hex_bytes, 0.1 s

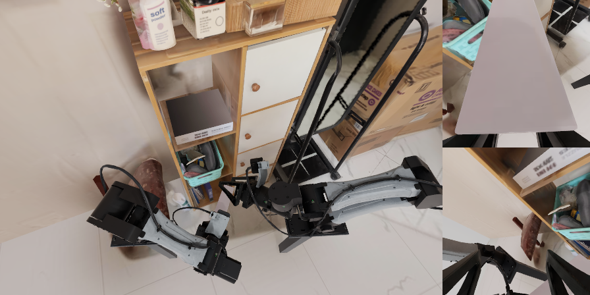R 15 619 273, -84 24 49, 50 70 51, 72. L -34 806 192, 15 72 68, 93 13 -34, 40. Camera 1392, -1 84 54, 100 2 0

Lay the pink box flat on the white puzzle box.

7C577D74F87E79B7043A68537CD74E7647FB85CFFF
